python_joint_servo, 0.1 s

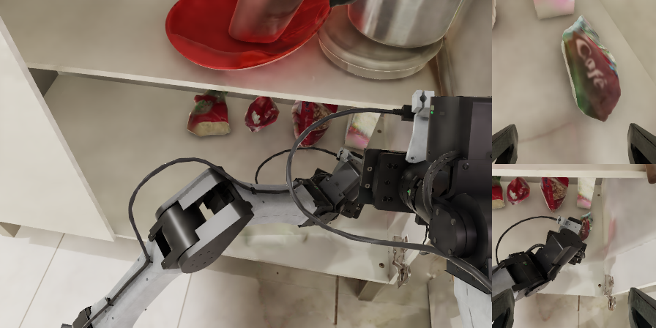R joints 10 65 101 -81 5 5, 239 -201 600, 72 5 -70, 6 -100 0, 81. L joints -49 136 96 -5 -22 -21, 438 -184 249, 71 -26 -66, -34 -94 0, 77. Camera -93 -54 1031, 58 11 -81, 18 -98 0
right.servo_j([0.182, 1.126, 1.757, -1.407, 0.085, 0.079])
right.gripper.move(0.081)
left.servo_j([-0.857, 2.374, 1.681, -0.096, -0.375, -0.358])
left.gripper.move(0.077)

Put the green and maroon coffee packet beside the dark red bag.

right.gripper.move(0.082)
left.servo_j([-0.879, 2.393, 1.723, -0.106, -0.398, -0.370])
left.gripper.move(0.076)
